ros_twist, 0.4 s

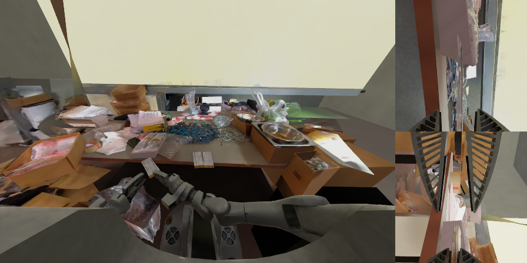R 184 262 41, 52 86 0, 0 0 100, 6. L 153 326 41, 94 -33 0, 0 0 100, 32. Base. Camera -237 23 564, 86 0 -51, 0 -100 0

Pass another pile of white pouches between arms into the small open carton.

right_twist: {linear: {x: 0.001, y: -0.001, z: 0.000}, angular: {x: 0.00, y: 0.01, z: 0.00}}
right_gripper: {position: 0.003}
left_twist: {linear: {x: 0.038, y: -0.024, z: -0.005}, angular: {x: 0.00, y: 0.02, z: -0.02}}
left_gripper: {position: 0.026}
cmd_vel: {linear: {x: 0.000, y: 0.000}, angular: {z: 0.000}}
